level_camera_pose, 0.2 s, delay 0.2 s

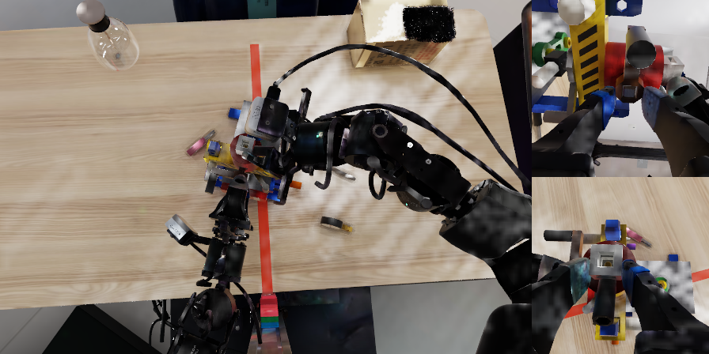R -21 536 168, -75 64 18, 24 1 97, 24. L -34 582 125, 19 1 98, -4 -100 2, 22. Camera 750, 1 98 22, 100 -1 0
R495634292425564518524501597024 L491645281519501598496400502022

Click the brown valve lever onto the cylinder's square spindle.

R495634293426564518525501597000 L492645284518501598496400502000
